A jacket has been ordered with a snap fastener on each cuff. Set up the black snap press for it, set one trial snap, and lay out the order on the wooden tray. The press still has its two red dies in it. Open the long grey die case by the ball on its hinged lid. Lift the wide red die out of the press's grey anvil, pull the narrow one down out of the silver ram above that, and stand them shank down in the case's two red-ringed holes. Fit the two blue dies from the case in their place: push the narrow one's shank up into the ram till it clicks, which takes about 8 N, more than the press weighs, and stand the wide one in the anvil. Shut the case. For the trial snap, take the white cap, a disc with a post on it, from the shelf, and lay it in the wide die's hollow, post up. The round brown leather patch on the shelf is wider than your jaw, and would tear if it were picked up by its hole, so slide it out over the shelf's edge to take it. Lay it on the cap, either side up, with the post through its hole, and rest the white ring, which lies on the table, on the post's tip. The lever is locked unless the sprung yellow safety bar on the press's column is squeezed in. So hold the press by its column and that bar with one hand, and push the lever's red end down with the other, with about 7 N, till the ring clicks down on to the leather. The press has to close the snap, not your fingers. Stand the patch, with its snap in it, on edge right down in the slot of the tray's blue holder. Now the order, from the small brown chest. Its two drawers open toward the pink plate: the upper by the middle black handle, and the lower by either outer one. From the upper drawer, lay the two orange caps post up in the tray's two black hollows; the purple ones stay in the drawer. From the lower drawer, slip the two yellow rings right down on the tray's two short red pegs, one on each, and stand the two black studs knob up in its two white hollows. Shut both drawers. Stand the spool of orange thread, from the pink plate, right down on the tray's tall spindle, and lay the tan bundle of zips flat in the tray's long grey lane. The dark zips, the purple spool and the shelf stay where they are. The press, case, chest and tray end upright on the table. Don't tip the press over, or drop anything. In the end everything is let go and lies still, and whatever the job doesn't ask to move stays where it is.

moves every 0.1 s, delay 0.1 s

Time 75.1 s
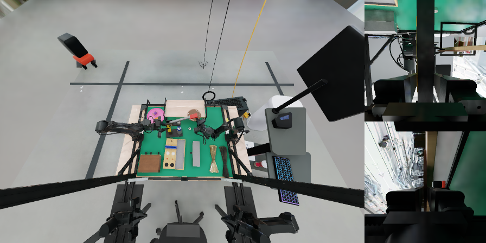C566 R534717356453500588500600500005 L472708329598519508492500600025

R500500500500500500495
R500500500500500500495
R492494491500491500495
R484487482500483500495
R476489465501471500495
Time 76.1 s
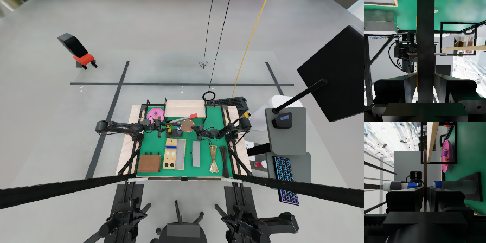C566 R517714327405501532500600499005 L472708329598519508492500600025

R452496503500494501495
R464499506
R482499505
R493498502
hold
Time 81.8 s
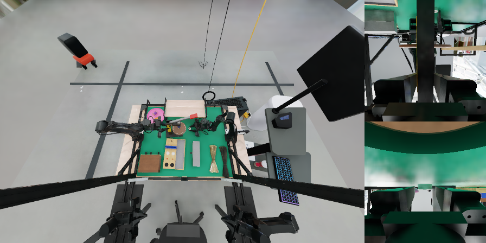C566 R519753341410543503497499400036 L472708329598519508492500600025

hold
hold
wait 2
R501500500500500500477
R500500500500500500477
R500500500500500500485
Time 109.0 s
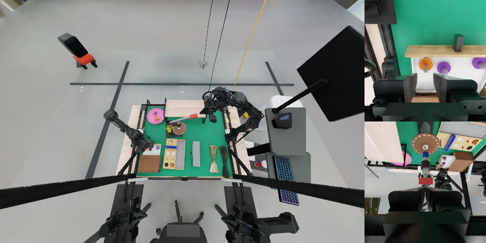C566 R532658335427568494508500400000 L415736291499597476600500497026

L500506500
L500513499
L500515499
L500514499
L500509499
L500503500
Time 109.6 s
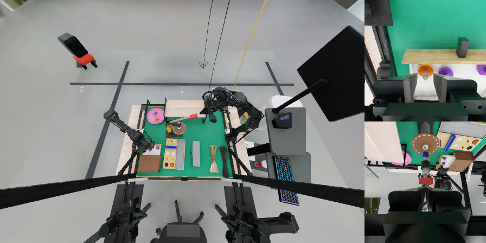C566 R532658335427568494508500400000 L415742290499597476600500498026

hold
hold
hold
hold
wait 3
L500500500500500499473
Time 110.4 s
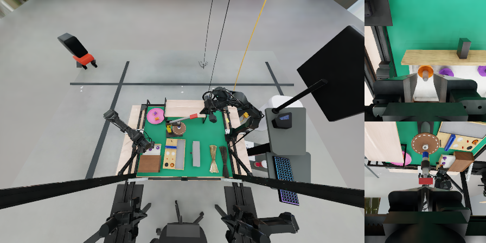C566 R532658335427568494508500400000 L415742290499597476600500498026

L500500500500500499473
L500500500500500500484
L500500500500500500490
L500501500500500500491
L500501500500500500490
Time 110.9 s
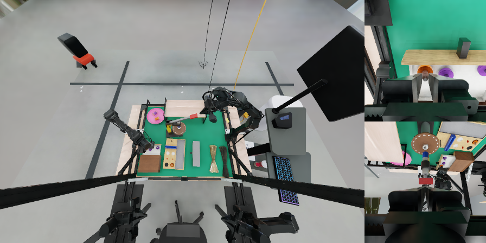C566 R532658335427568494508500400000 L415742290500597476600500498010

L500495500
L500490500
L507476496500502500491
L513465493500505500491
L525457486500509500491
L533455482500512500491
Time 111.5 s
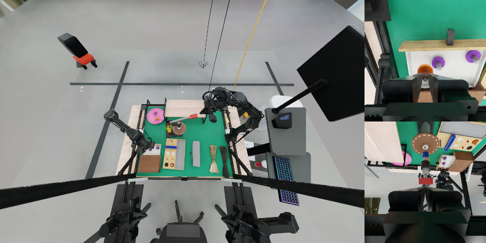C566 R532658335427568494508500400000 L420729288498597477600500491010

L543469474499511499491
L549484469499509499491
L550502466499506500491
L550512464499505500491
L546524464499504500491
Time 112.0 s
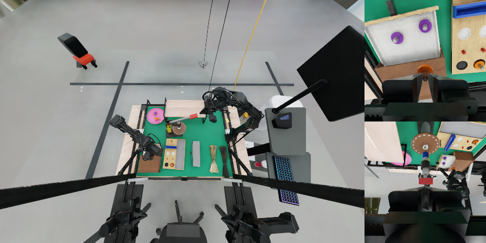C566 R532658335427568494508500400000 L441723274495597477598500478010

L544529465499504499491
L538535467499503499491
L535537469499503499491
L526530476
L518523483
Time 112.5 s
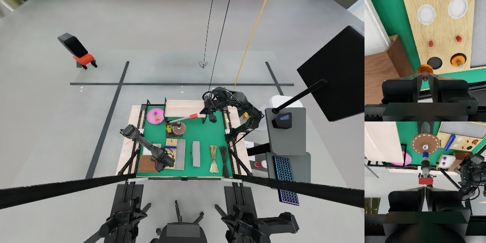C566 R532658335427568494508500400000 L461741257494597476596499472010

L508511492
L503503497
hold
hold
hold
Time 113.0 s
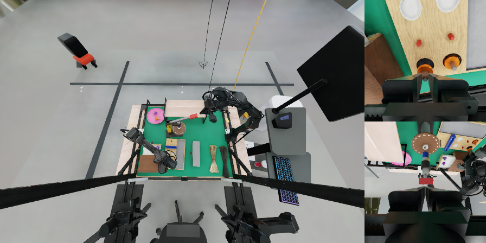C566 R532658335427568494508500400000 L463744255494597476596499472010

hold
L500505500
L500510499
L499513500
L499512500
L500506500
L500503500
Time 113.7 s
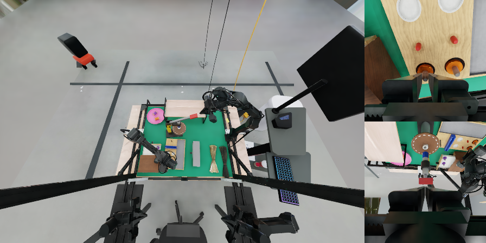C566 R532658335427568494508500400000 L463748255494597476596499472010

hold
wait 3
L500500500500501500515
L500500500500501500515
L500500500500500500512
hold
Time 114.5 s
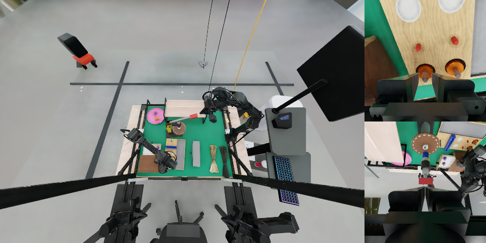C566 R532658335427568494508500400000 L463749255494597476596499471023

hold
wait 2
L499487505
L497475511501499500500
L489468529503496499500
L481469546504493499500
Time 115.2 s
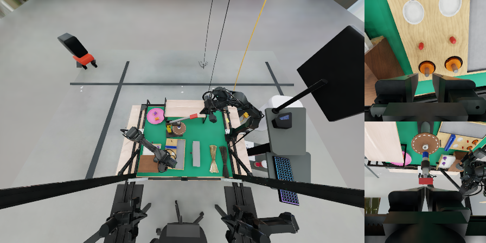C566 R532658335427568494508500400000 L461740260494597477596499473023

L473478555505492499500
L468484557505492499500
L462493555505492500500
L458499554506492500500
L456507551506492500500
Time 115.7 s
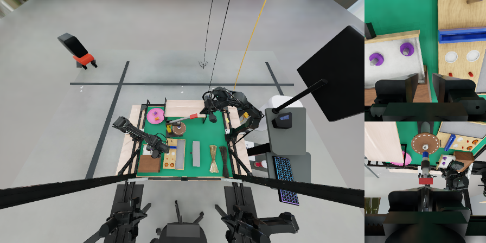C566 R532658335427568494508500400000 L445732288499599485599499488023

L454511549506492501500
L460517534504494501500
L468522522504495501500
L484518493495497500500
L495512470487499500500
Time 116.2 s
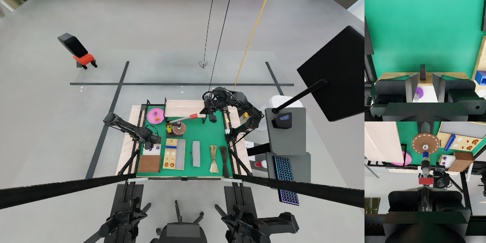C566 R532658335427568494508500400000 L429739303499600491600501497023

L499505455481500500500
L499503452479500500500
L499501459481500500500
L500501466485500500500
L500500476492500500500
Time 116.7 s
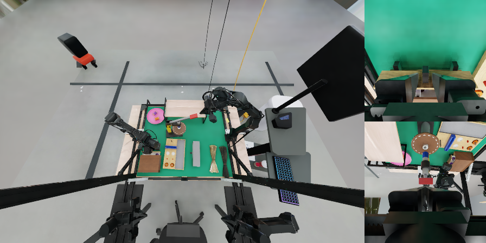C566 R532658335427568494508500400000 L428742282499592460600500497023

L499500482
L500499491
L500499497
hold
hold
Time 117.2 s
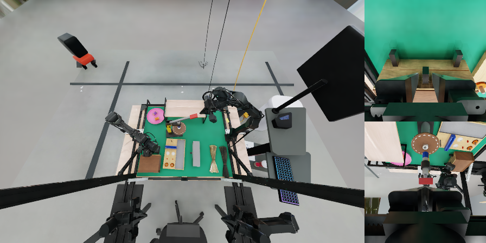C566 R532658335427568494508500400000 L428742277499591458600500498023

hold
L499492508500500500509
L499483517501499500509
L501494527508499501506
L502510533515500501500
L522517517516500500500
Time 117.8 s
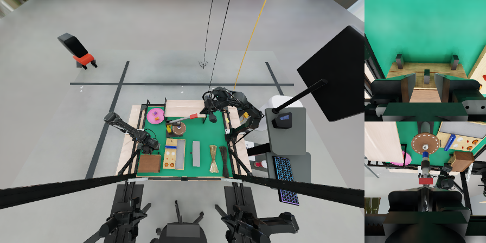C566 R532658335427568494508500400000 L428740287499594467600501498031

L541517499515500499500
L540514490511500499500
L529513491508501499500
L513507495504501499500
L504503498
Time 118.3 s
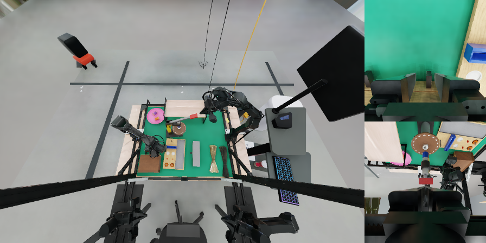C566 R532658335427568494508500400000 L442747284500599484600500497031

hold
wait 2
L500506496
L500512492
L500514491
L499513492
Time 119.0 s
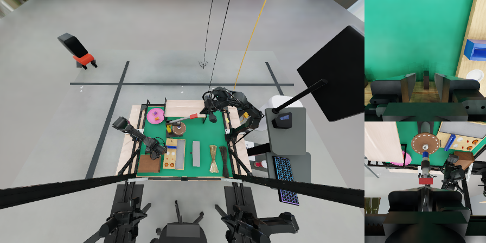C566 R532658335427568494508500400000 L443751282500599484600499497031

L499507496
L500503499
hold
hold
hold
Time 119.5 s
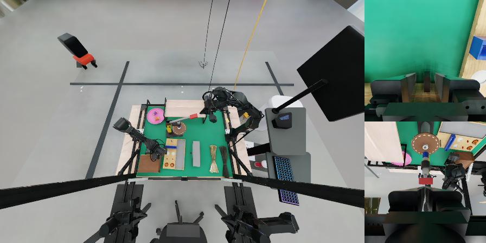C566 R532658335427568494508500400000 L442753281500599484600500497031

hold
L500499500499499500468
L500499500499499500468
L499500500500500501480
L499500500500500501490
L500500500500500500490
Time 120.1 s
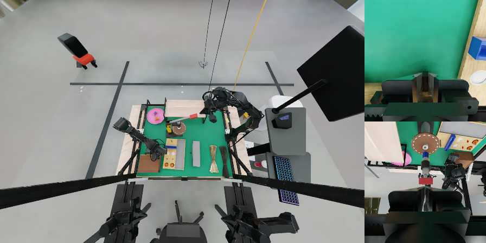C566 R532658335427568494508500400000 L443752281500599484600500498010

L500500500500500500490
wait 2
L500500512
L500500523
L500501534
L500501538
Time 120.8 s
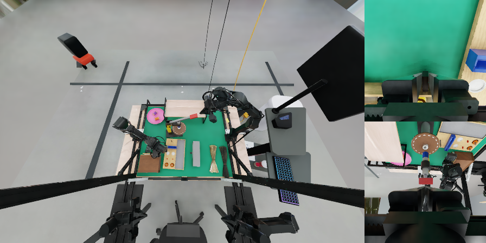C566 R532658335427568494508500400000 L443752288500599484600500498010

L500500538
L499500536
L500500527
L500500521
L500500510
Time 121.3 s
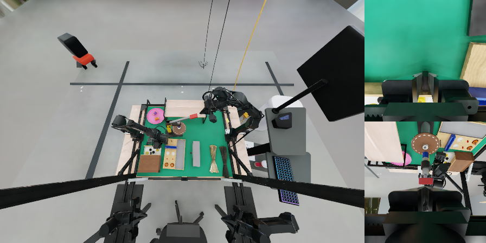C566 R532658335427568494508500400000 L443752304500599484600500498010

L500500503
hold
hold
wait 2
L500500501500500500517
L500500500500500500517
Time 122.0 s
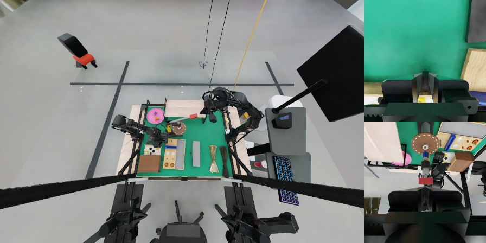C566 R532658335427568494508500400000 L443752305500599484600500498012

L500500500500500500514
hold
hold
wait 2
L499487501499501500500
L498475501498502500500
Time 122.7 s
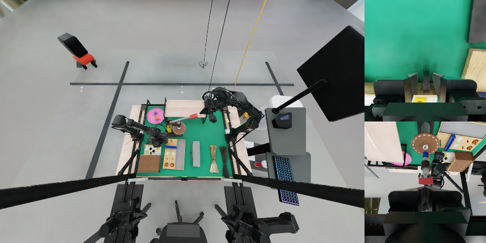C566 R532658335427568494508500400000 L443751305500599483600499497025

L489467487489507501500
L482466473481512502500
L478486461475515503500
L477506457472516504500
L480515465479511503500
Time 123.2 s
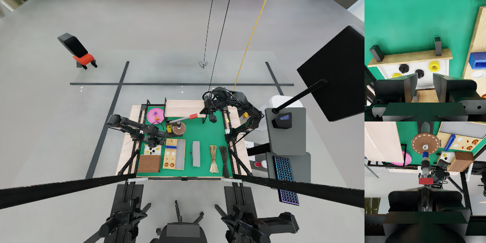C566 R532658335427568494508500400000 L434742292489588454597501478025

L484513475488506503500
L492508488496501502500
L497503496
hold
hold
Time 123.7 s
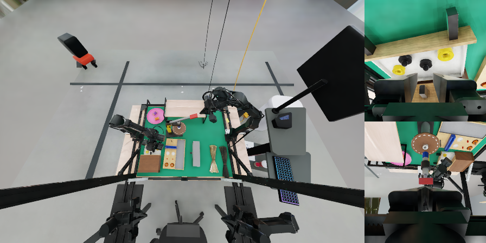C566 R532658335427568494508500400000 L430746286484583446596501473025

hold
L499510499
L498519498
L499514499
L500504499
L500500500
hold
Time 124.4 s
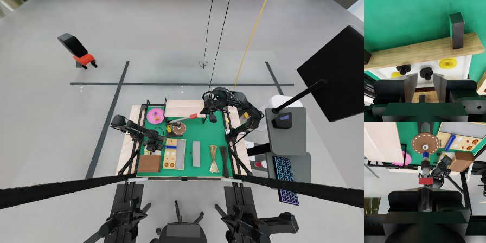C566 R532658335427568494508500400000 L430750285484582446596500473026

hold
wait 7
L500500500500501500474
L500500500500501500474
L499501500500500500481
L499501500500500500482
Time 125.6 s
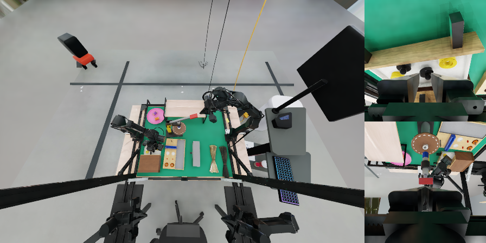C566 R532658335427568494508500400000 L430750285484582445596500472019

L500500500500500500482
L500495500
L501490500
L513480498501496499490
L526473496501493498490
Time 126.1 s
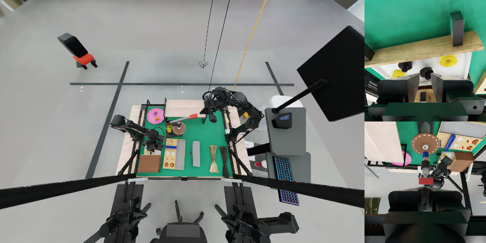C566 R532658335427568494508500400000 L431747285484583446596501473019

L544475493500487498490
L556481492500483499490
L563491491500481499490
L564499492500481499490
L562506493499482499490
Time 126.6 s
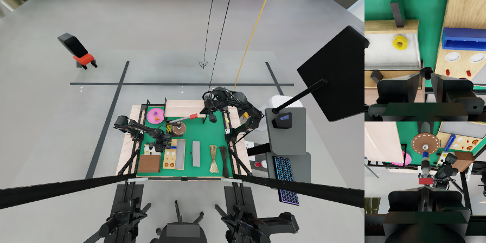C566 R532658335427568494508500400000 L457740281501584445600500502019

L561508493498482500490
L547508495498486500490
L534507497499490499490
L516503498499495499490
L506500498
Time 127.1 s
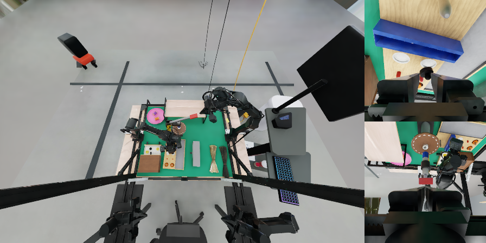C566 R532658335427568494508500400000 L478744279514583446597499523019

hold
hold
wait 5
L500505499
L500510498
L499512498
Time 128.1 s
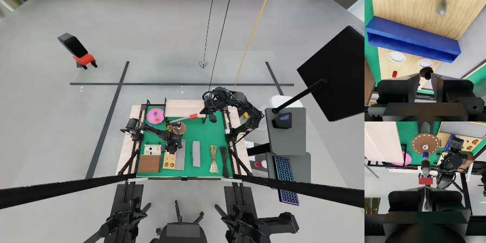C566 R532658335427568494508500400000 L478745279514583445597499523019

L500511499
L500507500
L499503500
hold
hold
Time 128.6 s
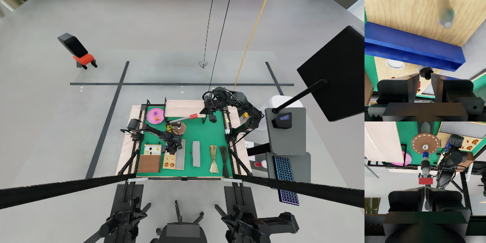C566 R532658335427568494508500400000 L478749278514582445597499523019

hold
hold
L500500500500500500514
L500500500500500500509
L500500500500500500507
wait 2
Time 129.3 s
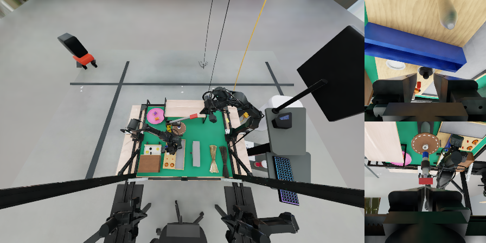C566 R532658335427568494508500400000 L478749278514582445597499523027

hold
L493491502501501500500
L487481503502502501500
L466482506504503502500
L448489507507504503500
L439496508509506503500
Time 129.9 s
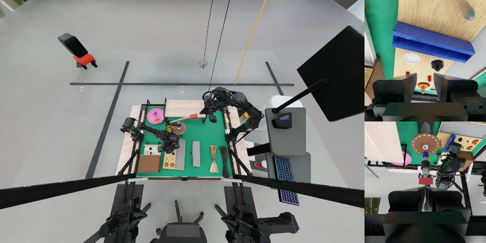C566 R532658335427568494508500400000 L465742280510586449598501520027

L438498507510507502500
L437502509511508502500
L438504512511508502500
L441508516512509501500
L445510518512509500500
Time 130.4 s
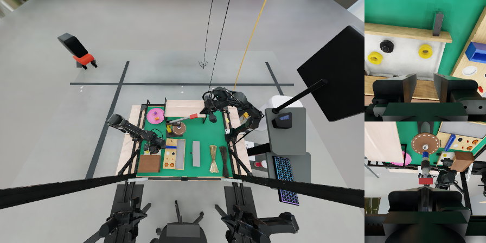C566 R532658335427568494508500400000 L435743286501594466600501506027

L458509517510507500500
L470507514507505500500
L487503507503503500500
L495502502
hold
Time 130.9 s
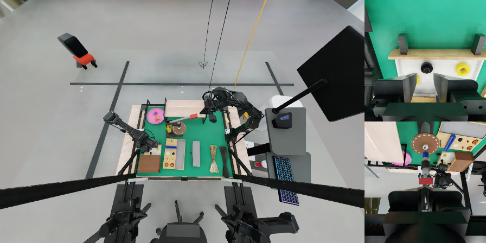C566 R532658335427568494508500400000 L422745292499597476600501498027

hold
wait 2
L500509499
L500519498
L500514499
L500505500
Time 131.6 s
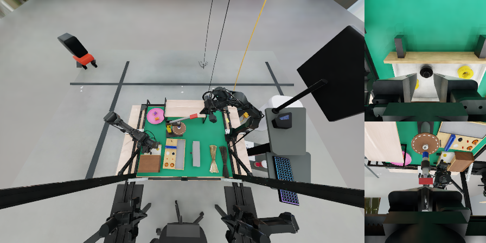C566 R532658335427568494508500400000 L422750291499597475600500497027

hold
hold
hold
hold
L500499499500500499472
L500500500501499499472
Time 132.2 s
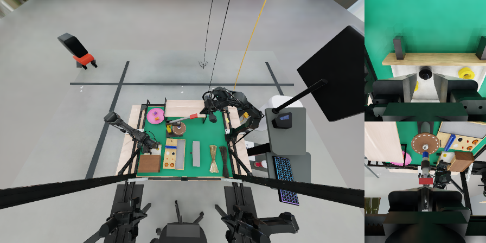C566 R532658335427568494508500400000 L422750291500597475600500497017

L500500500500500500483
L499500500500500500490
L499501501500500500490
L500501501501500500490
L500494500
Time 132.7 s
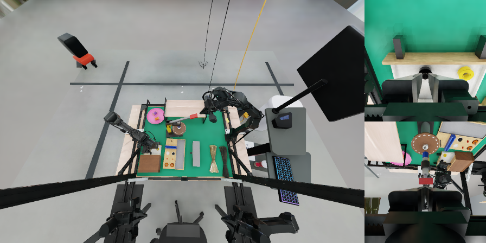C566 R532658335427568494508500400000 L422750291500597475600500498010

L500487500
L519480493
L538476485
L558480481498501498490
L565488481
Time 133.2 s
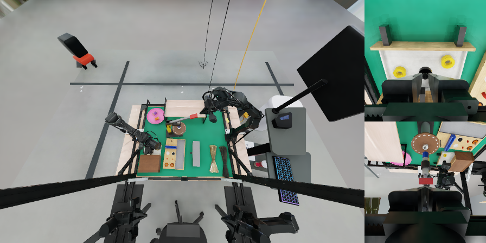C566 R532658335427568494508500400000 L434742287499597476600501498010

L569497483
L569502485
L553507491
L540507494499501499490
L519504497
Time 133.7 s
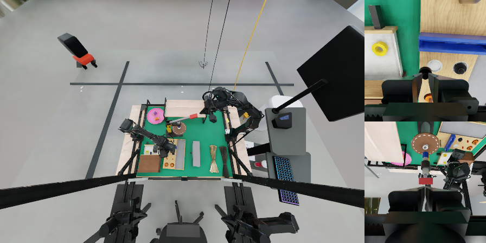C566 R532658335427568494508500400000 L462744281499597476600500497010

L507501498
hold
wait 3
L500504499
L500509499
L500512500
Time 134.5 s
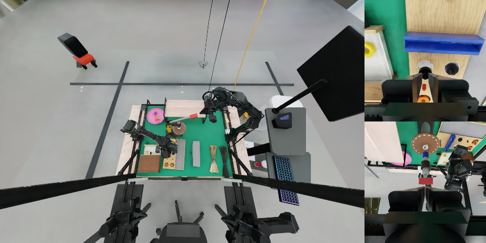C566 R532658335427568494508500400000 L465746280499597475600500496010

L499512500
L500507500
hold
hold
hold
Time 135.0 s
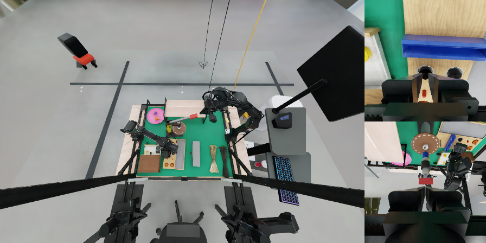C566 R532658335427568494508500400000 L465749280499597475600500496010

L500500500500500499514
L500500500500500499514
L499500500500500500512
hold
hold
hold
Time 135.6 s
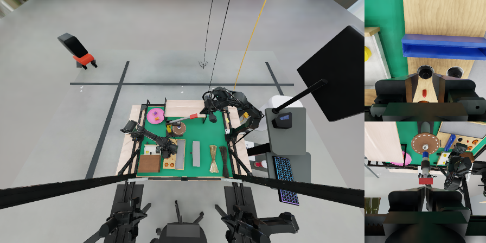C566 R532658335427568494508500400000 L465749280500597475600499496023

hold
L495493504
L489485508
L473489515497500501500
L459496520495500502500
L453504519492499502500
L454506515490499500500
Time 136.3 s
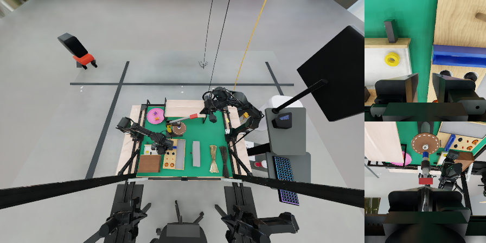C566 R532658335427568494508500400000 L450745288498595469600501498023

L463508510491499500500
L474506506492500499500
L488503502496500499500
L496501500
hold
